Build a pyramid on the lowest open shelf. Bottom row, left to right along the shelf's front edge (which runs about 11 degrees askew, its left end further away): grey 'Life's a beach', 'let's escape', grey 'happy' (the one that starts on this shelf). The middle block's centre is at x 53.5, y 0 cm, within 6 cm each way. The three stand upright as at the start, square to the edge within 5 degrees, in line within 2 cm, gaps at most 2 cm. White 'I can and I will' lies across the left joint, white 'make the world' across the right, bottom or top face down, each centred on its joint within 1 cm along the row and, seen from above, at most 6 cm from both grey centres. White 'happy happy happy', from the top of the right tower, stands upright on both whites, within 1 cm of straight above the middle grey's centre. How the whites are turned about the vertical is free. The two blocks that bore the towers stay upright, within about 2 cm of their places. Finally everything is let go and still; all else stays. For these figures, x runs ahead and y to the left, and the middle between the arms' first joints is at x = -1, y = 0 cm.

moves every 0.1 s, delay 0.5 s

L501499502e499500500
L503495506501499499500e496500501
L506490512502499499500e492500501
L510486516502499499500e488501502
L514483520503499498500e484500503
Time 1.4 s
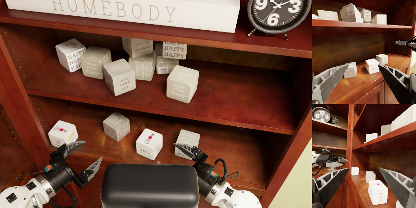C545 R504676378423482561562494578086e563690260 L449682386568506574573511432086e448693274

L519482523503499497500e481500504
L523485523501499497500e479499504
L526488522499499497500e477499504
L529493521498498497500e476498504
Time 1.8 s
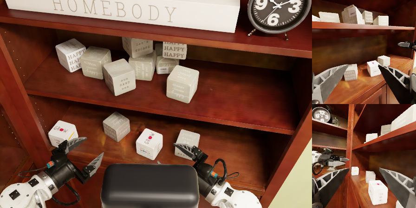C545 R504676378423482561562494578086e563690260 L450678391566503575575511434086e444693274

L532499518497498498500e475496504
L533507513494498499500e474495504
L532515509492498500500e474494504
L532522505491498501500e474493504
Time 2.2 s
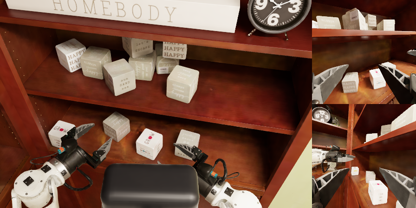C545 R504676378423482561562494578086e563690260 L457672399563499577577509437086e438693276

L529530501490497502500e475492504
L525536496489497504500e476492503
L521540491489497505500e478492503
L516540488490497506500e480491503
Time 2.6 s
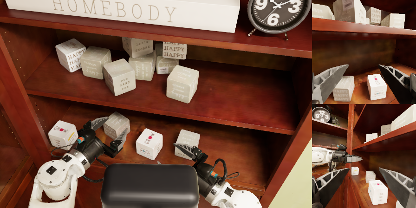C545 R504676378423482561562494578086e563690260 L469673406559502581581503441086e427692278

L512539486490497507500e482492502
L507535486491498507500e485493502
L505528486493498505500e488494502
L502521489495498504500e491495501
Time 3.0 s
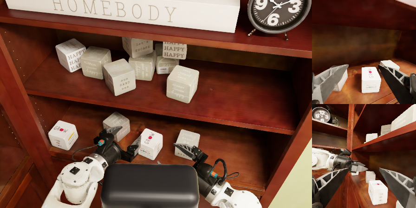C545 R504676378423482561562494578086e563690260 L479686407553517583584497446086e418689280

L502513493497500503500e495497501
L501505497e498499501
hold
hold
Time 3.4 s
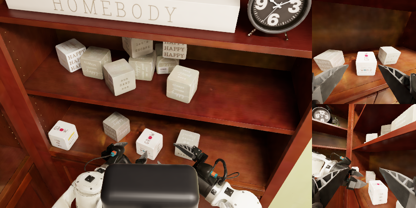C545 R504676378423482561562494578086e563690260 L482702401546533582587499451086e411686281

hold
hold
R511500495 L505504510
R521500490499500500500 L511508520
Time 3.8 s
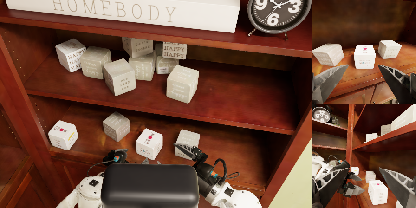C545 R504676378423482561562494578086e564690260 L482706399545537581588500452086e409685282

R535501483498500499500 L515510526
R544501478497499499500 L516511527
R550501476497499498500 L512509522
R552500475498500498500 L509506517
R552500474498501498500 L506504511
R552501474497501498500 L505502508
R550501475496501498500 L503501504500500500477
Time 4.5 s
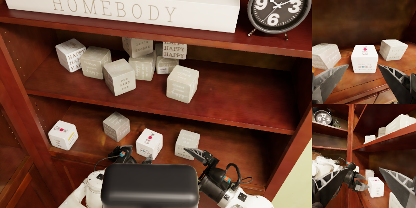C545 R517676371422484560561496579086e569685253 L487711408544538581588500452086e414687288

R548501476497501498500 L502500502500500500477
R538501481 L502500500500500500488
R530501486498501499500 L502500500500500500489
R515501493 L501500500500500500489
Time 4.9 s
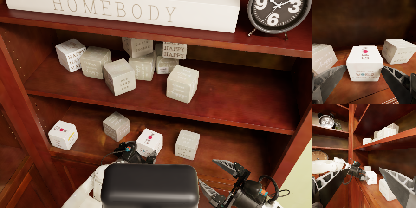C545 R535675361421487560561498579086e575678244 L490713413544538581588500452086e418688293

R505501499
hold
hold
L502493497
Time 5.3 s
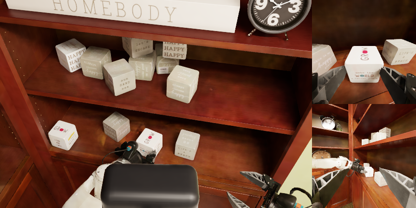C545 R551675351421490561561499579086e578672238 L490713413544538581588500452075e419688294

L503487493499500499490
L512482479497499499490
L517481467495498499490
L533481456494501498490
L540483452494501499490
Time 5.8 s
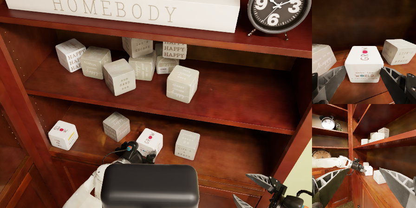C545 R554675350422491561562500579086e578671237 L490713413544538581588501452075e419688294

L550485457496503500490
L556489463498505501490
L561495473501507501490
L564499481502508501490
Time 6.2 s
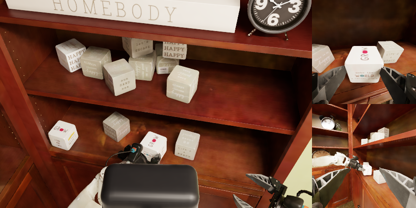C545 R554676350422491562562500579086e578671237 L495707403543543579589498454075e421690289

L562506497504507500490
L562509508506507499490e525499529
L550514518506504498490e524497529
L541513524506501497490
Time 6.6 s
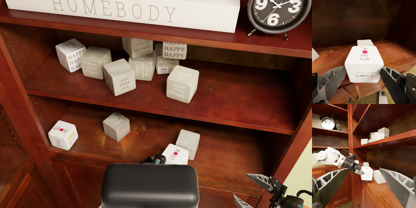C545 R554676350422491562562500579086e578671237 L518703384546548574586498448075e432693286

L527511521504499498490
L519507515502498498490
L509503509
L503500503
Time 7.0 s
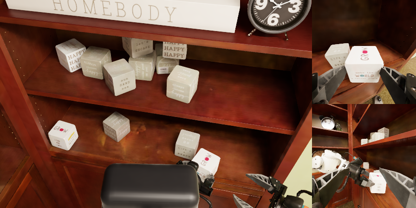C545 R554676350422491562562500579086e578671237 L540706384553543573581500442075e442693292

L500498501
L500498501
L500498501
L500498501
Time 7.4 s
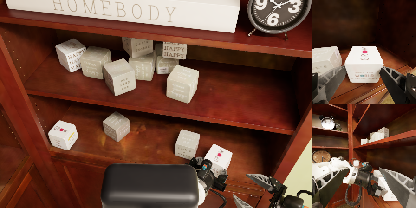C545 R554676350422491561562500579086e578671237 L551710391553538576582500442075e451692298

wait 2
L500502500
L500505500
L500507499
L500506498
L500505498
L500505499
L500505499500501500514
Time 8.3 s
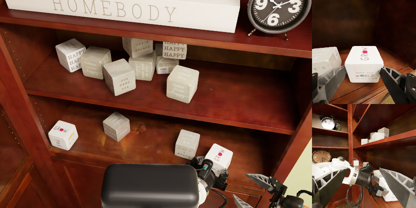C545 R554676350422491561562500579086e578671237 L551711392553537576582500443075e452692299

L500503499500501500511
L499503499500500501508
L498504499
L499504499
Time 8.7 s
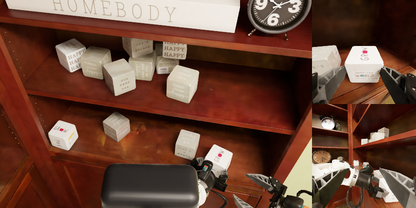C545 R554676350422491561562500579086e578671237 L551712392553537576582500443075e452692298

L499503499
L499502499
hold
hold
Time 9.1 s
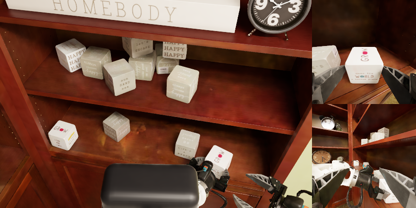C545 R554676350422491561562500579086e578671237 L552712392553536576582500443085e451692298

hold
hold
L497497494
L493494489
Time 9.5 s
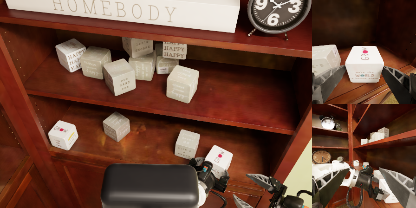C545 R554676350422491561562500579086e578671237 L551713392553537576582500443085e451692298

L490491484
L487490481
L485490485500501500500
L483492492
L476493506498499501500
L470495516497498503500
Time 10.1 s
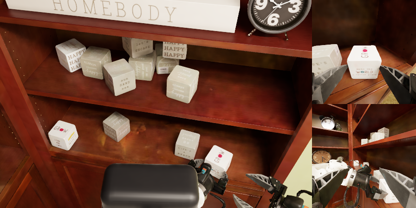C545 R554676350422491561562500579086e578671237 L549711388553537576582500443085e449693296

L469492518498494502500
L472491514497490501500
L473492513496488500500
L473490516496487500500
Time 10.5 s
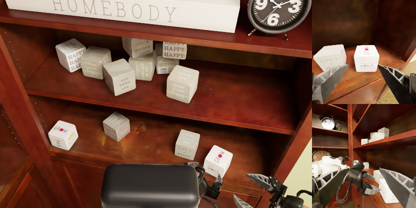C545 R554676350422491561562500579086e578671237 L541708384553539575581501442085e442693292

L476492518496488501500
L481493517497490500500
L490496511499495499500
L497498505
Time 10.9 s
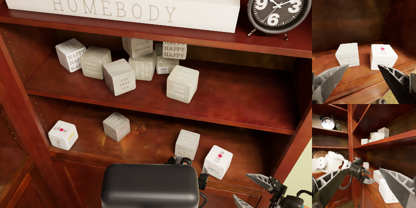C545 R554676350422491561562500579086e578671237 L530706390544544578587501450085e441693292

hold
hold
hold
hold
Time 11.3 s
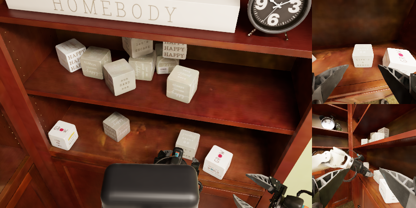C545 R554676350422491561562500579086e578671237 L522704396531548582593500464085e446693291

hold
hold
L503505510
L507511520500501500500
L508514526
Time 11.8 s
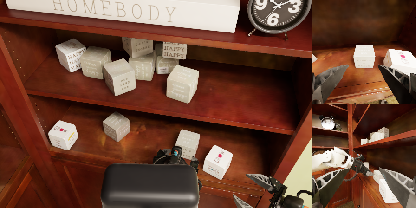C545 R554676350422491561562500579086e578671237 L521703397531548582593500464085e447693293

L508515528
L507512522
L506509516
L504505510
L503503507
L502501504500500500478
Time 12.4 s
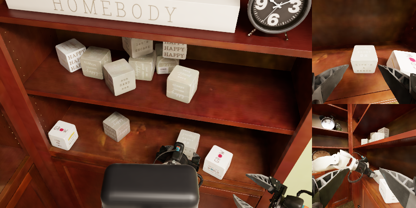C545 R554676350422491561562500579086e578671237 L525709407532548582593500463085e449692298

L501500501500500500478
L500500500500500500488
L500500500500500500489
L500500500500500500489
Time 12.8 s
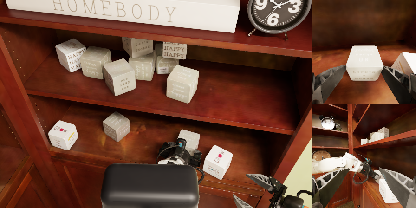C545 R554676350422491561562500579086e578671237 L527712412532548582593500464085e451691302

hold
L497494500
L494488500
L479485501500498500490
L465488500500497500490
L449492500501495500490
L441495499500494500490
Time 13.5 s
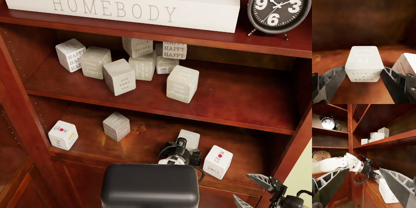C545 R554676350422491561562500579086e578671237 L527712412532548581593500463075e451691303

L437498499500494500490
L437498499501494500490
L444502498501495500490
L453504498501496500490
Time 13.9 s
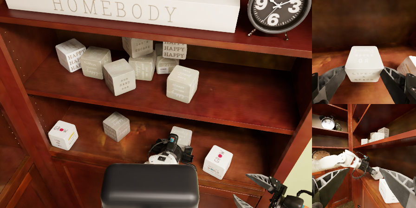C545 R554676350422491561562500579086e578671237 L517707412530549582594500466075e446691301

L467507498500497501490
L477507498e483496495
L490503498e489497498
L495500500
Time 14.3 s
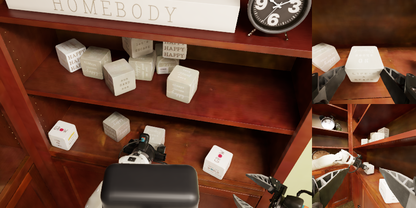C545 R554676350422491561562500579086e578671237 L492706413523548584596500474075e434692295

hold
hold
hold
hold
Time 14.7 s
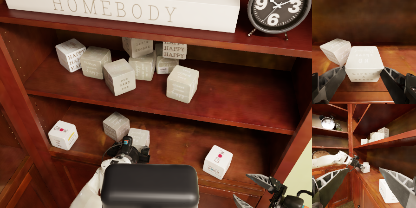C545 R554676350422491561562500579086e578671237 L479709413520549585597501477075e426691291

L500502500
L500505500
L500507499
L501507499499500500490
L501506499
L501505499
L501503499499500500514
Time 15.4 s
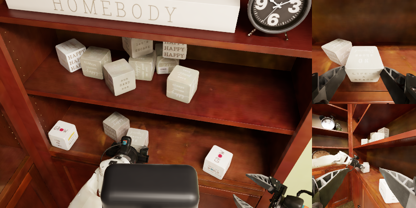C545 R554676350422491561562500579086e578671237 L479709413520548585597500477075e425691291

L501503499499500500512
L501502499500500500508
L501502499
L501503499
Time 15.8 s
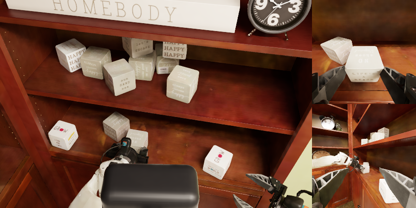C545 R554676350422491561562500579086e578671237 L479711413520548585597500477075e425691291

L501503499
hold
hold
hold
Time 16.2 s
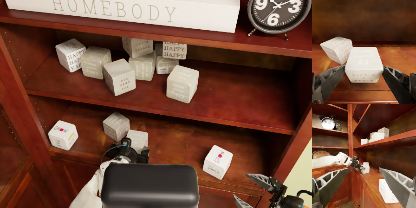C545 R554676350422491561562500579086e578671237 L479711413520548585597500477085e425691291

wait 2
L499496493
L497492487
L495487481
L494485478
L493479479501502500500
L491474481502503499500
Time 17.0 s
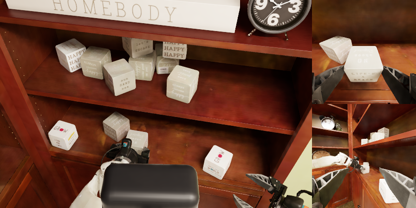C545 R554676350422491561562500579086e578671237 L479712412520549585597500477085e425691290

L487460483504506499500
L486450482505509499500
L482442485507510499500e458478495
L482442487507511498500e456475497
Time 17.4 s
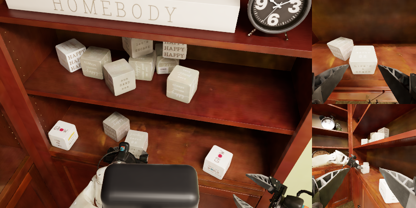C545 R554676350422491561562500579086e578671237 L477706403521549585597500476085e421690284

L482439490507511499500
L483439491507510499500
L484438495508510498500
L484439498509510498500e468471507
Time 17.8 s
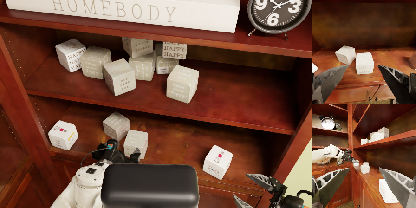C545 R554676350422491561562500579086e578671237 L472687396532543584594499465085e411685280

L485437506509510498500e468468515
L487439512509511498500
L490442524509511497500
L493446533509511496500
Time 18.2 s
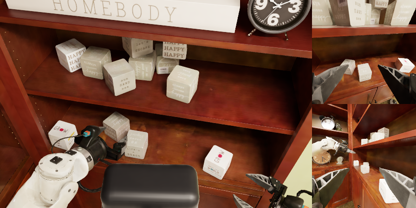C545 R554676350422491561562500579086e578671237 L467666393546535582587499451085e398677280

L498455543508512496500e487467547
L502463549506513496500e497472553
L504472554504512496500
L508474557505512494500
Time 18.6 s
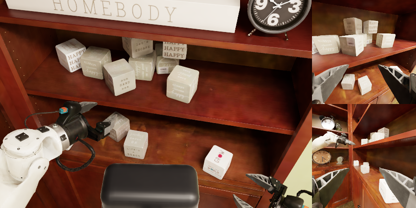C545 R554676350422491561562500579086e578671237 L463642396561523576578501437085e388666288

L512481555504512494500
L513485554502511495500
L512489542501509496500
L510492532501506496500
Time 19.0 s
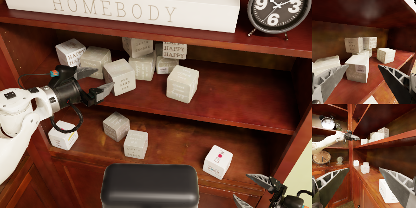C545 R554676350422491561562500579086e578671237 L463626414575511565565502424085e387656308

L505495517501503498500
L501497505
L499497500
L499498499
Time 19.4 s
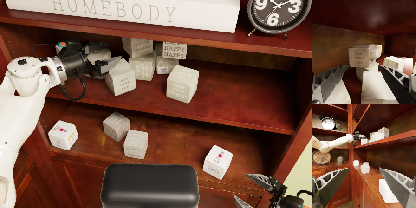C545 R554676350422491561562500579086e578671237 L470619437587502550550501413085e400650331

L499498499
L499498499
hold
hold
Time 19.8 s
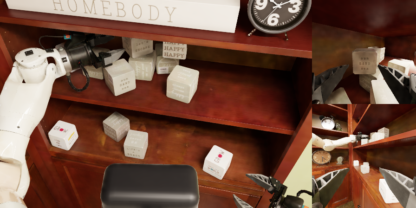C545 R554676350422491561562500579086e578671237 L471619441588500548548500412085e405647337

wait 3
L508499504
L516498508
L521500511
L520502511
L514502509
L510502506
L505501504499499500478
L503501502499499500478
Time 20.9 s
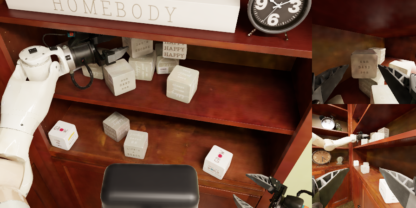C545 R554676350422491561562500579086e578671237 L476617443588500547547501412085e407646339

L502501500500500500489
L501501500500500500490
L501501500500500500490
L501501500500500500490
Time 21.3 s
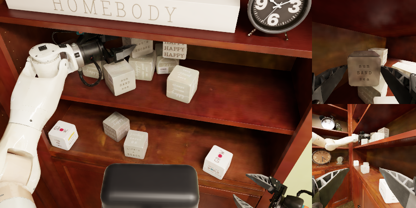C545 R554676350422491561562500579086e578671237 L479617445588500548548500412080e411645341

hold
L501495497501500499490
L501489494502499497490
L499486482505498493490
L497487471508496490490
L498492456511495487490
L500493445513494485490
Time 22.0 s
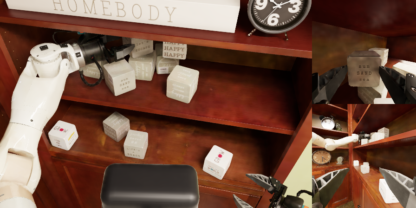C545 R554676350422491561562500579086e578671237 L480617445588500548548500412074e410646341

L501500439511494486490
L502505437510494488490
L503513438507495492490
L505520440503495496490
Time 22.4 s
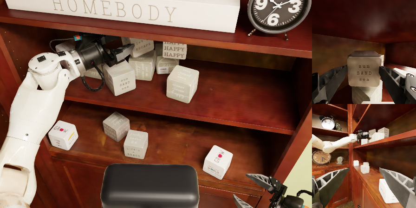C545 R554676350422491561562500579086e578671237 L480612437584485552552502415074e407655334

L507528444500496499490
L509533445497497502490
L510540452494496504490
L512543455493496505490e495495442
